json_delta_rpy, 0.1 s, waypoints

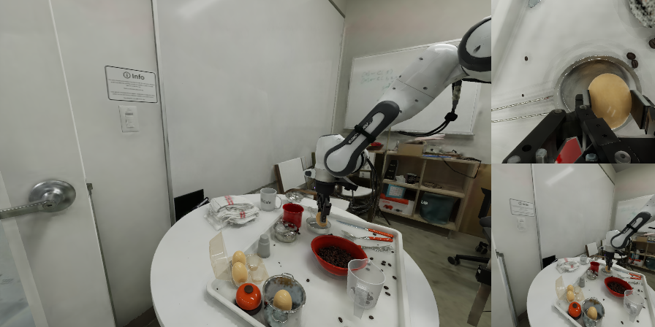R 641 -160 62, -3 2 -100, -54 84 3, 43. Camera 411 615 480, 62 -74 -25, -76 -64 2

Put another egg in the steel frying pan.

{"arm": {"position": {"x": 11.9, "y": -2.3, "z": -9.9}, "rotation": {"roll": -1.0, "pitch": -1.6, "yaw": -0.1}, "grip": 0.03}}
